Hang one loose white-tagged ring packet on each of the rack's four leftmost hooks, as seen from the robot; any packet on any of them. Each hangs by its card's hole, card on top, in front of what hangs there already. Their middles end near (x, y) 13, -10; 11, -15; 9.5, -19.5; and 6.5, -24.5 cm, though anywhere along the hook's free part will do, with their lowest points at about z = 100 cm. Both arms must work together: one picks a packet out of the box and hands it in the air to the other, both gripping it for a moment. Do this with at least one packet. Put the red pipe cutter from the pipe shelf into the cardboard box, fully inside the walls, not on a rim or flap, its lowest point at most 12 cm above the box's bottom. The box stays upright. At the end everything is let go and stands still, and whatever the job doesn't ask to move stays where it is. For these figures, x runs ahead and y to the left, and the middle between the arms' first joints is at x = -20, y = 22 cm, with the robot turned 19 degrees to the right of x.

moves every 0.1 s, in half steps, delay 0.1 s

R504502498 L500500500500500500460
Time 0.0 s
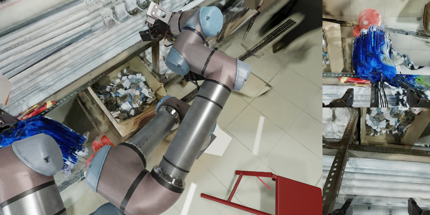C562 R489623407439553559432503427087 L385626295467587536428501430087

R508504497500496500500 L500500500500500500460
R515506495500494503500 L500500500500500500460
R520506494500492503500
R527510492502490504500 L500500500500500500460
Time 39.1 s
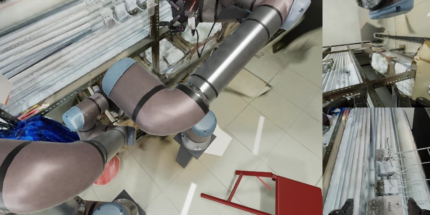C562 R498606408407522530483403520087 L471666376553531579469594484045

R643538423 L506556522478500520500
R663558445 L509578534468500530500
R678576468 L512614548456502543500
R689590482 L515642559445502555500
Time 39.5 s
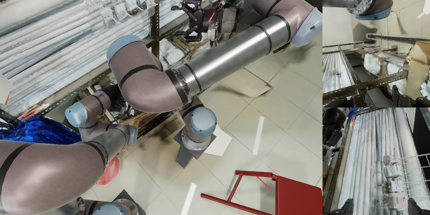C562 R514610399407523530483404520087 L472672378551541576462589477045

R695598490 L518666567435502565500
R696604494 L519682573429502571500
R698606498 L519694576425502575500
R697608500 L519698576423504578500
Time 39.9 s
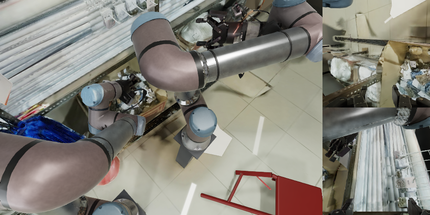C562 R537622398407522530483403520087 L474691387537570561442569456045

R698610501 L517702575422504575500
R697612503 L519702573424504571500
R697614503 L518704567433502558500
R695616504 L520706563442500547500
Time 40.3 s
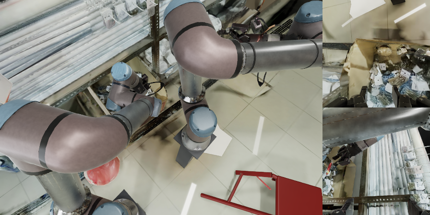C562 R561635398407522530484403520087 L477716397511594533426530440045

R694618506 L520710555454498528500
R693622507 L518714548465496511500
R691624508 L519716543474494495500
R690626510 L521718542480494483500
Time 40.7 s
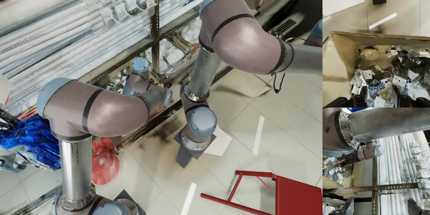C562 R585649399407522530484403520087 L479741404498599513423507436045

R687630510 L524704553484496473500
R686632511 L528690563485498466500
R686634511 L528658566486502462500
R684634513 L528632569488504463500
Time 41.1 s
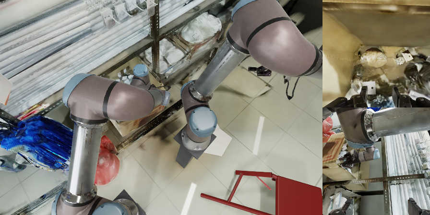C562 R607664401407522530484403520087 L482766410507600505425509434045

R677628512 L524598556491504469500
R669624512 L518570545492502476500
R644608508 L511544529495502485500
R623592507 L506526517498500490500
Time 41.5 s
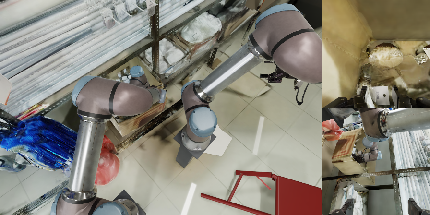C562 R629679402407522530484403520087 L485779417520598501426516435045

R595572505 L503514508
R574554504 L500508503
R548536502 L500504503
R530520501
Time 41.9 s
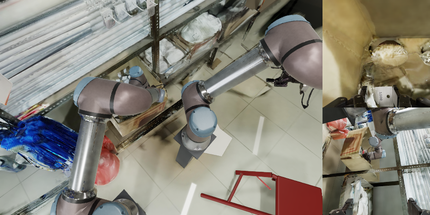C562 R641689403407522530483403520087 L486781418523597500426518435045

R516510498
R508504497
R506502497
R503500497
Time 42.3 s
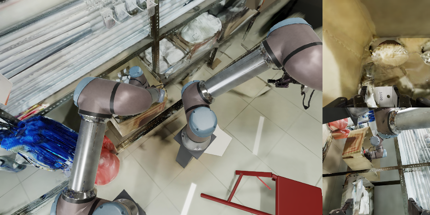C562 R644691404407522530483403520087 L486781419523597500426518435045

hold
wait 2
L500502500500500500460
L500506500500500500460
L500508500500500500460
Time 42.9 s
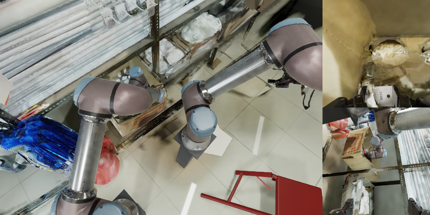C562 R644691403407522530483403520087 L486781419523597500426518435045

L500512500
L501514501500500500465
L501516501500500500480
L501516501500500500494
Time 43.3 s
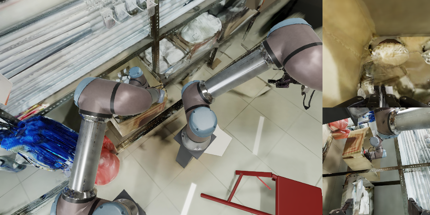C562 R644691403407522530483403520087 L486783419523597500426518435005

L501514501500500500495
L501510501
L501506501
hold
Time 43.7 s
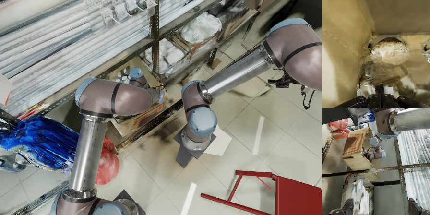C562 R644691403407522530483403520087 L486784419524597500426518435000

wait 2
L500502500
L500506500
L500508500
L503510500
L503510500
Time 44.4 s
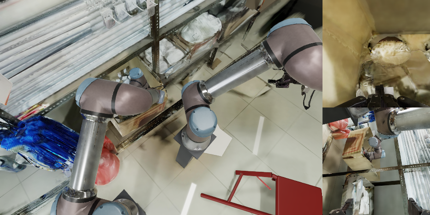C562 R644691403407522530483403520087 L486785419523597500426518435000

L503508500
L503508500
L501506499
L501506499
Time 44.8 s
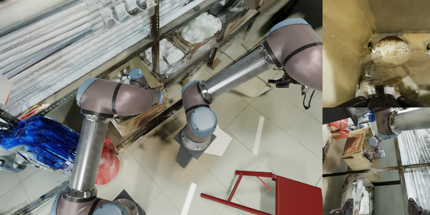C562 R644691403407522530483403520087 L486786419524597501426518435000

L500504497
L500504497
hold
L498502496
L496502493
L494502492
L491502489
L490500487
L488500486
L487502485
